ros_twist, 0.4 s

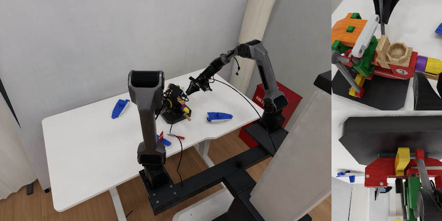R 386 -91 114, -5 82 -57, -100 -5 1, 9. L 259 53 175, 41 -71 -57, -91 -36 -20, 19. Camera -392 449 840, 66 -33 -68, -45 -89 0

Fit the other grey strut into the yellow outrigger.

right_twist: {linear: {x: 0.017, y: 0.003, z: 0.001}, angular: {x: 0.00, y: 0.00, z: 0.00}}
right_gripper: {position: 0.000}
left_twist: {linear: {x: 0.000, y: 0.000, z: 0.000}, angular: {x: 0.00, y: 0.00, z: 0.00}}
left_gripper: {position: 0.019}
